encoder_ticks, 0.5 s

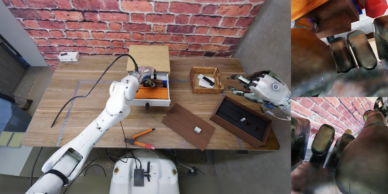R joints -68 -62 27 -86 -52 61 -40, 491 -331 385, 44 73 -52, -38 -38 -84, 34, tips 41 -139 241, 42 -183 241, 32 -140 150, 53 -143 143, 67 -149 120. L joints 26 19 43 -105 52 36 -42, 630 -48 208, 11 -49 -87, 99 8 9, 16, tips -4 153 235, -5 181 234, 4 149 142, 22 154 133, 41 162 118. Camera 148 3 833, 52 0 -85, 1 -100 0
1271,1339,2351,1065,1455,2738,1588,34,41,-139,241,42,-183,241,32,-140,150,53,-143,143,67,-149,120,2341,2262,2533,850,2636,2463,1571,16,-4,153,235,-5,181,234,4,149,142,22,154,133,41,162,118

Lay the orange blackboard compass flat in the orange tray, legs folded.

1271,1339,2351,1065,1455,2738,1588,33,41,-138,241,42,-183,241,32,-140,150,53,-143,143,67,-149,120,2338,2262,2532,843,2638,2468,1561,31,-7,146,238,-6,184,235,4,149,142,22,154,133,41,162,118
